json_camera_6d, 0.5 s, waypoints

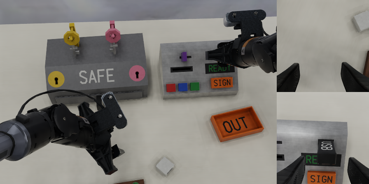R 230 -93 764, -4 -9 100, 100 -6 4, 54. L -57 111 707, 41 26 87, 42 80 -44, 55. Camera 729, 0 -55 -84
{"right": {"position": [0.230, -0.093, 0.764], "rotation": [-0.054, -0.994, -0.092, 0.998, -0.058, 0.038], "gripper": 0.054}, "left": {"position": [-0.057, 0.111, 0.707], "rotation": [0.808, -0.546, -0.220, 0.420, 0.796, -0.435], "gripper": 0.055}}

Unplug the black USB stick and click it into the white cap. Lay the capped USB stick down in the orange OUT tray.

{"right": {"position": [0.230, -0.093, 0.764], "rotation": [-0.054, -0.994, -0.092, 0.998, -0.058, 0.038], "gripper": 0.054}, "left": {"position": [-0.024, 0.141, 0.703], "rotation": [0.895, -0.230, -0.383, -0.009, 0.847, -0.532], "gripper": 0.054}}
